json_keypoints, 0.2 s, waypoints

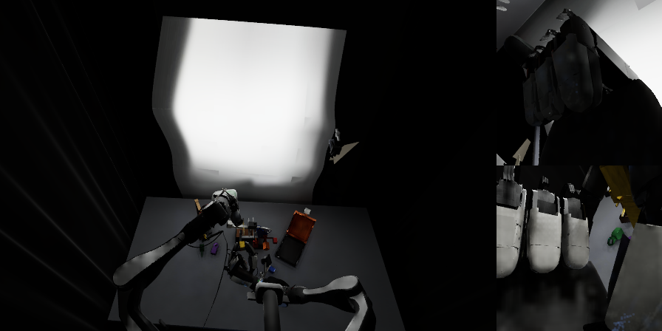R 428 62 193, 98 18 12, 20 -97 -14, 18, tips 32 97 74, 33 52 79, 25 75 10, 40 75 -2, 55 74 -17. L 501 84 274, -2 -78 -62, 95 18 -26, 38, tips 34 -105 71, 35 -42 73, 16 -73 11, 30 -72 -4, 44 -72 -18. Camera -44 45 1166, 68 1 -73, 5 -100 3
{"right": {"points": [310.4, 40.0, 177.9, 423.8, 79.9, 195.1, 431.2, 43.1, 189.9], "thumb": [31.6, 96.8, 73.7], "index": [32.9, 51.9, 78.7], "middle": [24.9, 74.8, 9.9], "ring": [40.1, 74.7, -1.7], "little": [55.1, 74.2, -17.4]}, "left": {"points": [503.5, 177.2, 348.8, 528.5, 88.8, 266.4, 473.9, 78.3, 281.3], "thumb": [33.9, -105.4, 70.6], "index": [34.6, -41.9, 72.9], "middle": [16.3, -72.8, 11.0], "ring": [30.4, -72.4, -3.6], "little": [44.0, -71.9, -17.7]}}

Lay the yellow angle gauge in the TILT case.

{"right": {"points": [308.7, -6.6, 164.0, 415.2, 40.5, 194.8, 420.7, 21.5, 198.2], "thumb": [31.5, 97.0, 73.7], "index": [32.9, 51.8, 78.7]}, "left": {"points": [503.1, 176.9, 349.3, 530.7, 89.4, 266.0, 471.8, 77.9, 281.6], "thumb": [34.1, -104.6, 70.4], "index": [34.6, -42.8, 72.6]}}
